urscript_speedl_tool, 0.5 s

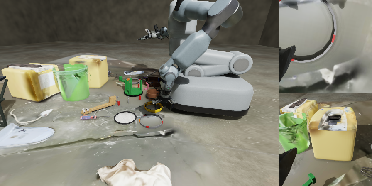R -21 90 1654, -96 28 -5, -4 3 100, 101. L 157 487 834, -1 96 28, 100 1 -1, 101. Camera 603, 0 40 92, 100 0 0

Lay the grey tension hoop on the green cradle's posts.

speedl(in_tool([0.000, 0.000, 0.000, 0.00, 0.00, 0.00]), a=5) # right
rq_move(0) # right
speedl(in_tool([-0.004, 0.007, 0.005, -0.01, -0.02, 0.02]), a=5) # left
rq_move(0) # left
